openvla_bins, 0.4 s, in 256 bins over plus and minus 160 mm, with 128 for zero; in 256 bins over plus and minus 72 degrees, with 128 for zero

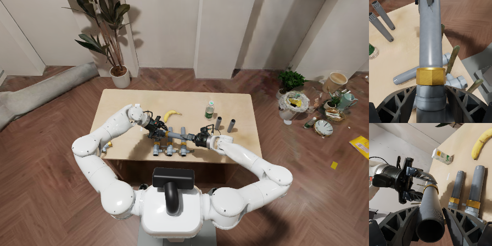R -4 86 1212, -89 -16 43, 39 24 89, 33. L -123 65 1272, 64 47 61, -34 88 -33, 40. Camera 1273, 2 -54 -84

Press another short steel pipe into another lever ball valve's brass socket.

128 128 128 111 125 136 192 129 129 127 128 129 128 71
